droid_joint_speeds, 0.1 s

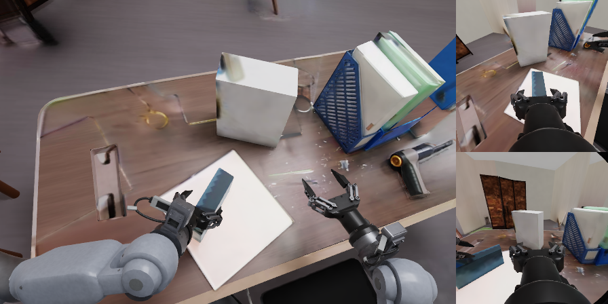R joints -98 61 71 135 40 -35 -27, 417 -322 230, 92 26 -28, 28 -96 3, 90. L joints 17 -53 37 -138 -106 38 -82, 384 -27 146, 61 -38 -70, -52 -86 1, 90. Camera 152 3 853, 47 -12 -87, -6 -99 11

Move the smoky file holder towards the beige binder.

[0.00, 0.00, 0.00, 0.00, 0.00, 0.00, 0.00, 0.00, -0.48, 0.03, 0.35, 0.01, -0.33, -0.24, -0.05, 0.00]
